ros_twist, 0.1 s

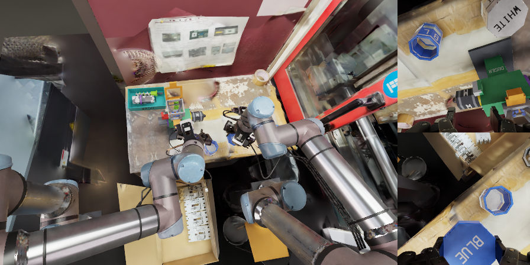R 288 -284 167, -1 1 -100, 66 76 0, 68. L 331 -97 219, 64 -21 -74, 34 94 3, 50. Camera 63 10 982, 32 -15 -94, -17 -98 10

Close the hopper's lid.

right_twist: {linear: {x: -0.003, y: 0.134, z: -0.052}, angular: {x: 0.00, y: 0.01, z: 1.14}}
right_gripper: {position: 0.028}
left_twist: {linear: {x: 0.171, y: 0.067, z: 0.207}, angular: {x: 0.10, y: 0.72, z: 0.46}}
left_gripper: {position: 0.050}
